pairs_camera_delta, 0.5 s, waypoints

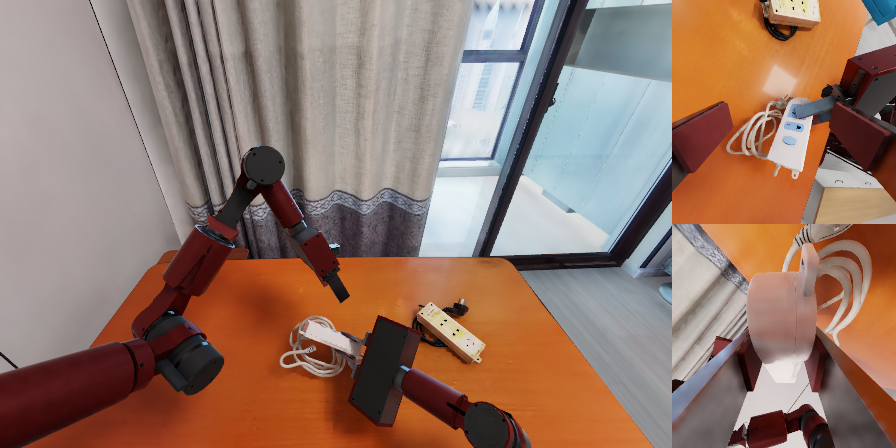R 20 248 602, -61 -6 79, -38 90 -23, 28. L -6 133 619, 47 82 32, 38 14 -91, 84. Base. Camera 649, 0 -83 -56

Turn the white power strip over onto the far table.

R: position x=+5 y=-45 z=+16 rotation rx=+15.4 ry=-7.6 rz=-9.7 grip=-28 | L: position x=+0 y=+0 z=+0 rotation rx=+0.0 ry=-0.1 rz=+0.0 grip=-2 | base forward=+0 left=+0 turn_left=+0.0
